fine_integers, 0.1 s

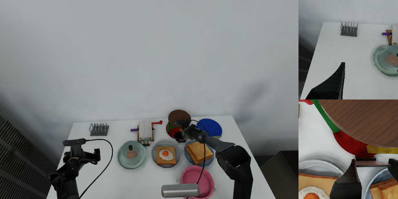R 438 -161 62, 41 1 -91, 6 -100 2, 61. L 263 352 263, 71 5 -70, 6 -100 -1, 98. Camera -101 59 959, 70 -2 -71, -5 -100 -2
43810,-16070,6210,30615,1000,6632,6112,26319,35152,26341,-28712,-731,-11952,9783

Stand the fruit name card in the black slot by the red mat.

43815,-16065,6112,30617,878,6631,7394,26321,35142,26342,-28713,-746,-11960,9804
